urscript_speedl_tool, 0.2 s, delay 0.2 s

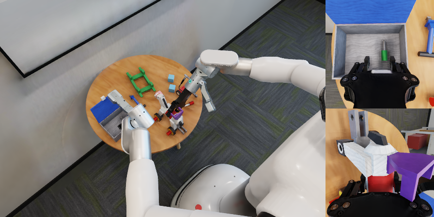R 45 851 471, -54 70 -47, -53 -71 -46, 40. L -168 887 443, -38 85 37, 71 1 71, 41. Camera 932, 0 86 50, 100 0 0

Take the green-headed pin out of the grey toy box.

speedl(in_tool([0.000, 0.000, 0.000, 0.00, 0.00, 0.00]), a=5) # right
rq_move(255) # right
speedl(in_tool([0.003, 0.000, 0.056, -0.01, 0.01, 0.01]), a=5) # left
rq_move(102) # left
